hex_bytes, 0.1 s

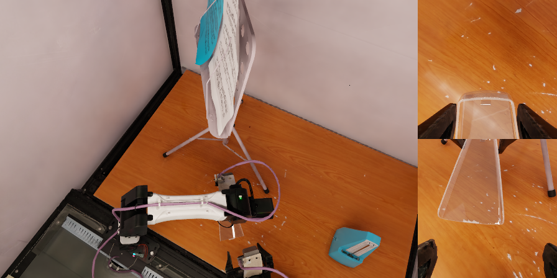R 105 920 86, -19 49 85, 97 -5 25, 88. L 51 908 231, -8 93 35, 98 1 19, 50. Camera 1056, 0 89 46, 100 0 0

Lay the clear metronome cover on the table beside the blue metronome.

8017CF8AE80B80A8000008018017FB800800800EBF
